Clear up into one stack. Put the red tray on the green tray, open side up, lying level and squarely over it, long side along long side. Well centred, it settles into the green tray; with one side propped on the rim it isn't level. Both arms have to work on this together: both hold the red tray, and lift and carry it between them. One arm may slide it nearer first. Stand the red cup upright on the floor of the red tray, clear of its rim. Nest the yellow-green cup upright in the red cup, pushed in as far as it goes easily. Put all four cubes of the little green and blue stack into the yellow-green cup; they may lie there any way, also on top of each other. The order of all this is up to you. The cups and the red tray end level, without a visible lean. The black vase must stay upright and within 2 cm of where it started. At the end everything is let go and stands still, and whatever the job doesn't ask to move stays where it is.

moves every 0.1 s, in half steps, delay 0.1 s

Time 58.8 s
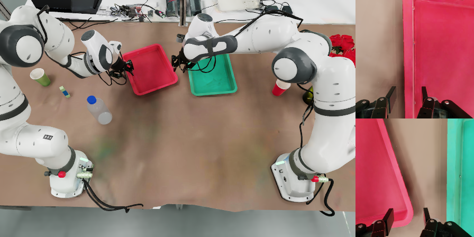C565 R502740439470595497595531509050e597628362 L431751439528595512588470537043e382605359

L504508505
L503504504
L501502503
hold
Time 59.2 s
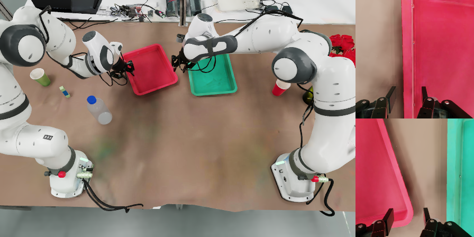C565 R502740439470595497595531509050e597628362 L431752440528595512588470537043e383605360

hold
L501502503500502500460
L501502503500502500460
L501502503500500500460
L499502502500500500469
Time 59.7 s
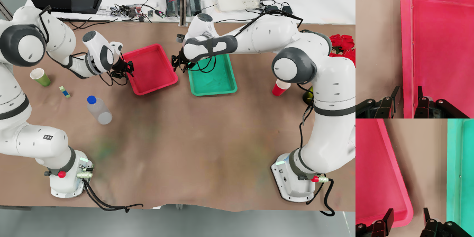C565 R502740439470595497595531509050e597628362 L431752440528595512588470536026e383605360

L500502500500500500479
L500502500500500500488
L500502500500500500488
L500502500500500500488
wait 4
L504496493500506500490
L508492484500512500490
L515492472500520500490
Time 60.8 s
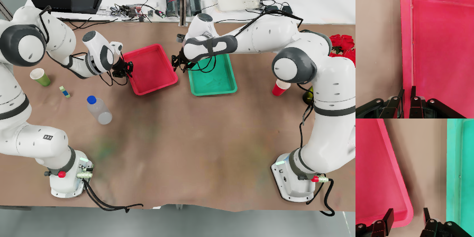C565 R502740439470595497595531508050e597628362 L432752440528595512588469536012e383606360

L517492459500526500490
L516494452497530501490
L513496446497530501490
L503494452496524503490
